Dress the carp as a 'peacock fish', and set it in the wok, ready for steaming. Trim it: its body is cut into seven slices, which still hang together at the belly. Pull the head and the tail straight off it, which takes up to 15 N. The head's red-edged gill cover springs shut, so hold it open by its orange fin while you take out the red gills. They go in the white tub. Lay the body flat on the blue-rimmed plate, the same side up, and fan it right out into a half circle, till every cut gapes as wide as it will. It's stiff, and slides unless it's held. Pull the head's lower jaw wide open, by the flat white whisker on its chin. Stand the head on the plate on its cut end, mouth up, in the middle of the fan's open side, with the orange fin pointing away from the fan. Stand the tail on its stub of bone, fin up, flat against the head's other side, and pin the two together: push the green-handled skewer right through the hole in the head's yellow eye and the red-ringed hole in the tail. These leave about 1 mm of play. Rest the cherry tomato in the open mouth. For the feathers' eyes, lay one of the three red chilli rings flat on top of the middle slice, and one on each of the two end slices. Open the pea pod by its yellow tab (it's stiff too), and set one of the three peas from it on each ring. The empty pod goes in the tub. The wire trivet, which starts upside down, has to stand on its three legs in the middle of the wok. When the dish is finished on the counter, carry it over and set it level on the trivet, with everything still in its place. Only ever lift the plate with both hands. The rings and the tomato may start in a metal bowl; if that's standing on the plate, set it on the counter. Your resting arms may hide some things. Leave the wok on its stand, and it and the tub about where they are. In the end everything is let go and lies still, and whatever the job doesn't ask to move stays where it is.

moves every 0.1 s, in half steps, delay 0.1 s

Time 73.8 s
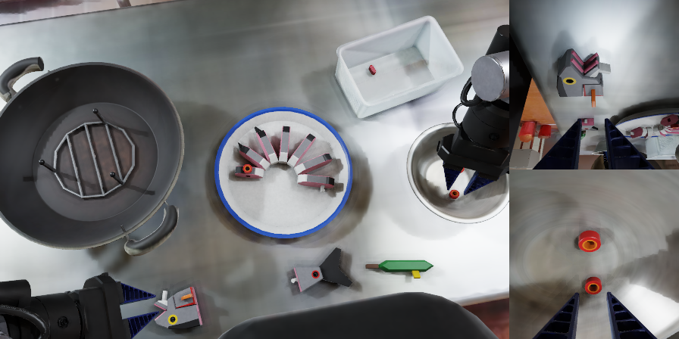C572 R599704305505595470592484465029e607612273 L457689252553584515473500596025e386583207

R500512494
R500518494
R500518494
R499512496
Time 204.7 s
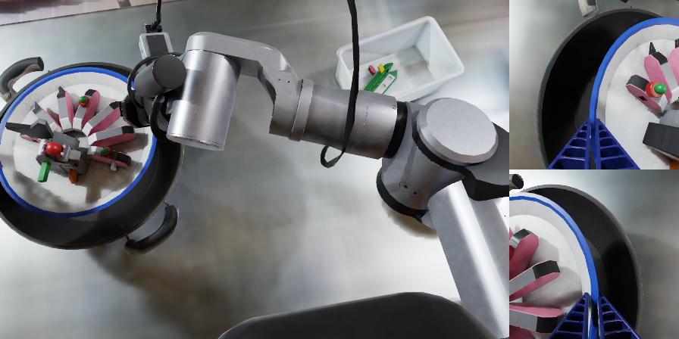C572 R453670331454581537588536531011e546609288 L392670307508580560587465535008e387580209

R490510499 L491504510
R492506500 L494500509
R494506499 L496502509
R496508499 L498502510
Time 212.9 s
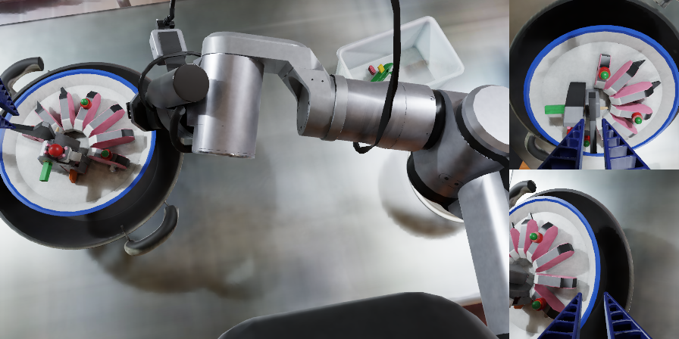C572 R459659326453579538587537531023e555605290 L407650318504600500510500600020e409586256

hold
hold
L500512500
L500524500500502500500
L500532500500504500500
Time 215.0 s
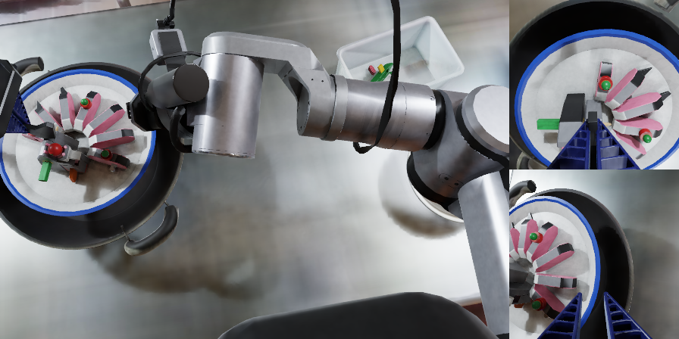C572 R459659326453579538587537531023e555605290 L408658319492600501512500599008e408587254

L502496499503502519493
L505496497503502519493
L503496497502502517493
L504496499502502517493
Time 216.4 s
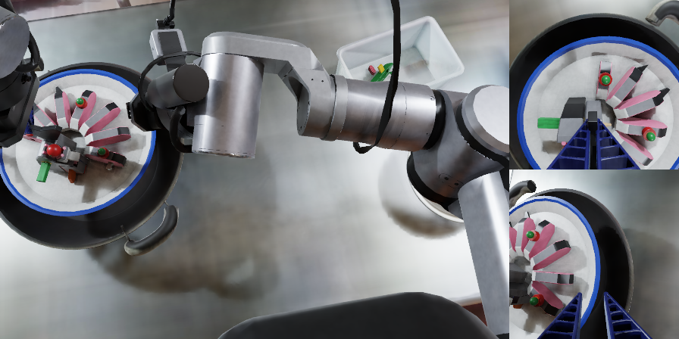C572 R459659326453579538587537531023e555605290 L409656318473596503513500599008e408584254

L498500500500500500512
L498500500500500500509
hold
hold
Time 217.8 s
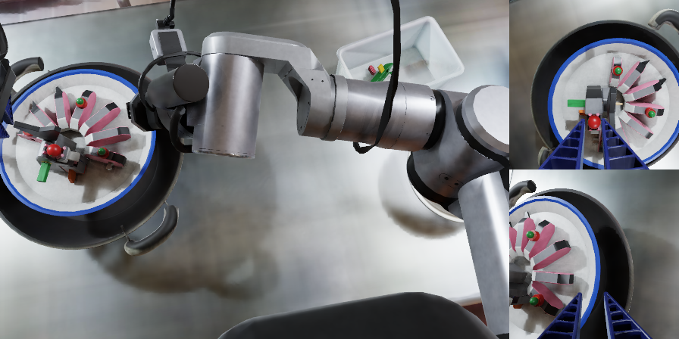C572 R459659326453579538587537531023e555605290 L410641311473596503512501599018e406575249

hold
hold
hold
hold
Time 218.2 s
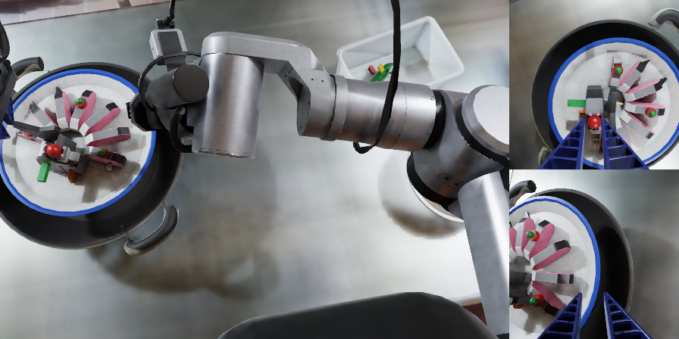C572 R459659326453579538587537531023e555605290 L411641311473596503513501599018e406575249

hold
hold
hold
hold
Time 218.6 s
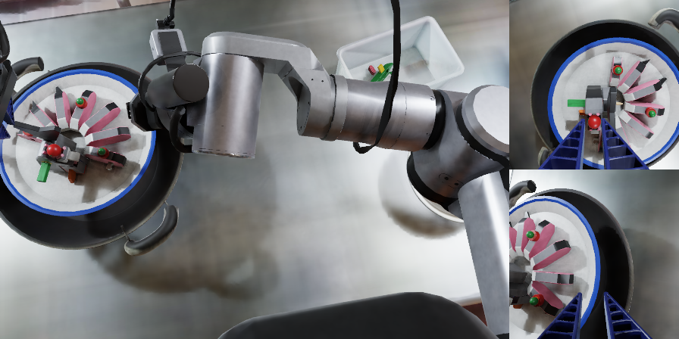C572 R459659326453579538587537531023e555605290 L411641311473596503513501599018e406575249

hold
hold
hold
hold
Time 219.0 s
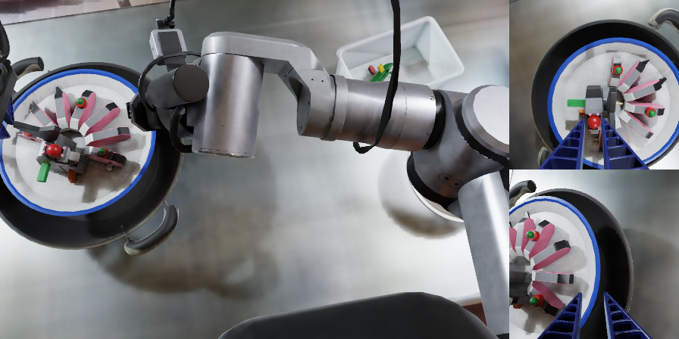C572 R459659326453579538587537531023e555605290 L411641311473596503513500599018e406575249

done
